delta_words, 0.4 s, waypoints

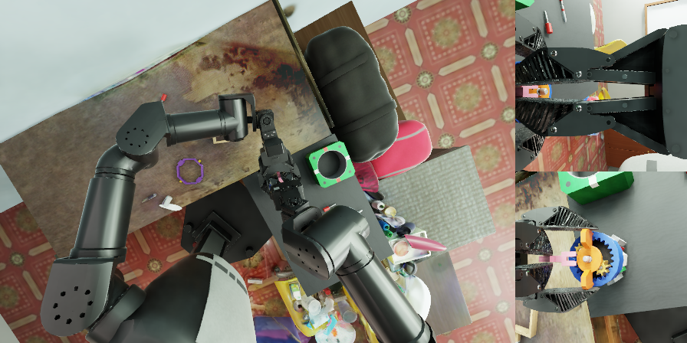R 69 678 -85, -6 97 25, -97 0 -25, 8. L 84 701 -147, 25 25 -94, -97 1 -25, 75. Camera 819, 0 99 -11, 100 0 0

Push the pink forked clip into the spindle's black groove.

R right 1 down 8 near 6 tipaway 0 close 8 L left 1 down 5 tipleft 1 close 42
